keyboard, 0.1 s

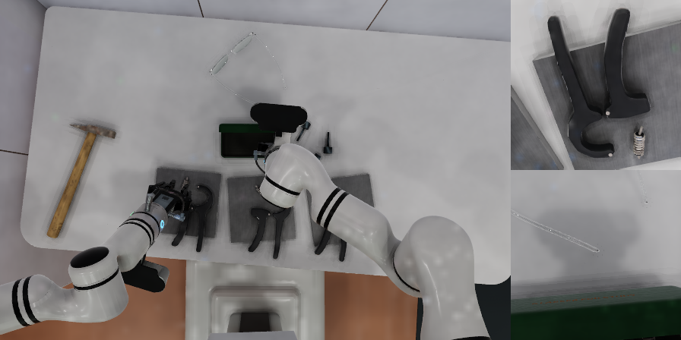R 50 850 107, 3 96 27, 99 0 -10, 11. L -164 786 10, 13 91 38, -94 0 33, 22. Camera 868, 0 100 6, 100 0 0

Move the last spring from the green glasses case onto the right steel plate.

R> r4 x11
